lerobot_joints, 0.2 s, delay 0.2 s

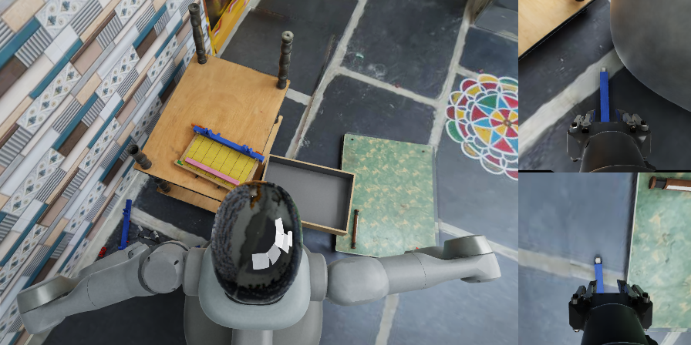R joints 31 13 -146 85 14 -12 -4, 106 -644 85, 0 -23 -97, 100 -2 0, 41. L joints 122 -26 -26 -104 -9 14 17, 79 367 80, 13 -22 -97, -85 -52 0, 44. Camera -41 0 1533, 36 2 -93, 9 -100 2
{"right_j1.pos": 30.6, "right_j2.pos": 13.2, "right_j3.pos": -146.0, "right_j4.pos": 85.2, "right_j5.pos": 13.9, "right_j6.pos": -11.9, "right_j7.pos": -4.0, "right_grip.pos": 43, "left_j1.pos": 122.1, "left_j2.pos": -26.3, "left_j3.pos": -26.3, "left_j4.pos": -104.1, "left_j5.pos": -8.9, "left_j6.pos": 14.5, "left_j7.pos": 17.4, "left_grip.pos": 45}

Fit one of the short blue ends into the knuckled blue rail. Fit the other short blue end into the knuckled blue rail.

{"right_j1.pos": 27.8, "right_j2.pos": 13.0, "right_j3.pos": -145.7, "right_j4.pos": 82.5, "right_j5.pos": 13.0, "right_j6.pos": -10.0, "right_j7.pos": -1.7, "right_grip.pos": 44, "left_j1.pos": 122.1, "left_j2.pos": -26.3, "left_j3.pos": -26.3, "left_j4.pos": -104.1, "left_j5.pos": -8.9, "left_j6.pos": 14.5, "left_j7.pos": 17.4, "left_grip.pos": 46}
